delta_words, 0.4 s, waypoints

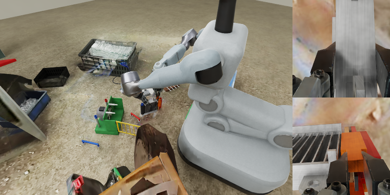R 95 955 951, 0 100 0, 93 0 37, 14. L 24 982 900, 53 82 21, 37 0 -93, 29. Camera 1090, 0 71 70, 100 0 0

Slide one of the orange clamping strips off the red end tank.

R right 1 up 12 near 2 tipaway 0 close 14 L right 0 close 29
